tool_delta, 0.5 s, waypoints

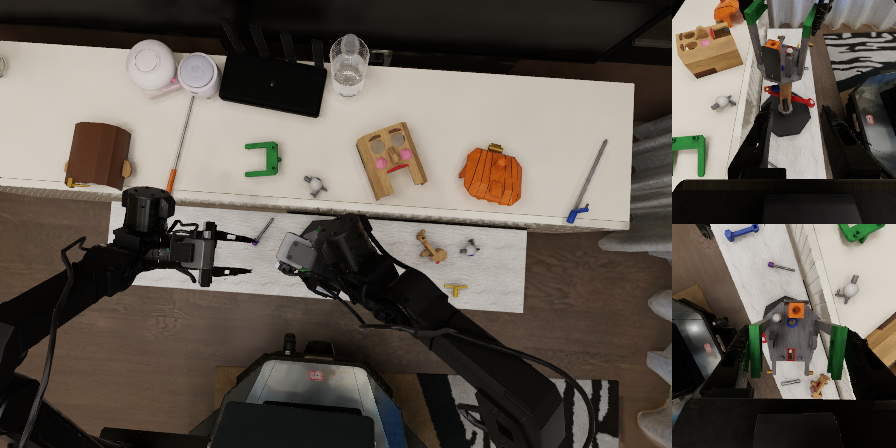R -37 696 -12, -49 84 23, 42 0 91, 78. L -152 720 -20, 92 39 -7, -7 0 -100, 46. Camera 870, -1 100 5, 100 1 0

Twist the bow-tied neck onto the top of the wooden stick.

R502503499482501528459 L500500500500500500501
